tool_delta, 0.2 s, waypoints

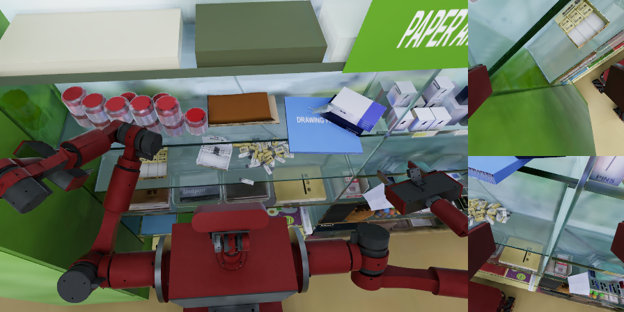R 493 738 412, -15 46 87, 96 -16 25, 92. L -479 721 428, -5 83 56, 80 37 -47, 92. Camera 1051, 0 85 53, 100 0 0

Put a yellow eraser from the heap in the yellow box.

R474492544511496506500 L500500500500500500500
